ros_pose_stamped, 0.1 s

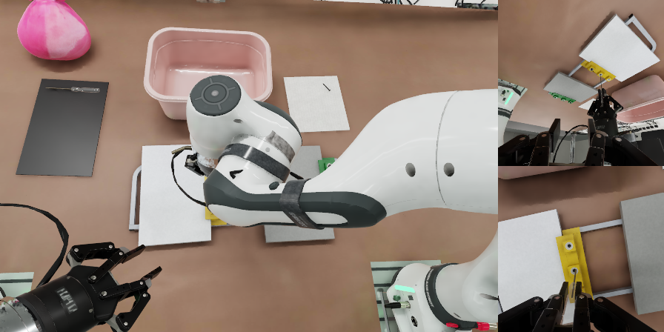R 269 -16 130, 2 0 -100, -18 -98 0, 10. L 65 97 318, 46 -58 -67, 78 62 0, 38. Camera 10 -9 859, 37 -11 -92, -4 -99 10
right_pose: {position: {x: 0.2689, y: -0.0161, z: 0.1305}, orientation: {x: 0.996, y: -0.093, z: 0.008, w: 0.000}}
right_gripper: {position: 0.0102}
left_pose: {position: {x: 0.0652, y: 0.0968, z: 0.3178}, orientation: {x: 0.397, y: 0.822, z: -0.177, w: 0.368}}
left_gripper: {position: 0.0376}

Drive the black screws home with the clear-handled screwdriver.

right_pose: {position: {x: 0.2674, y: -0.0111, z: 0.1244}, orientation: {x: 0.927, y: -0.374, z: -0.003, w: -0.002}}
right_gripper: {position: 0.0000}
left_pose: {position: {x: 0.0652, y: 0.0969, z: 0.3177}, orientation: {x: 0.397, y: 0.822, z: -0.177, w: 0.367}}
left_gripper: {position: 0.0382}
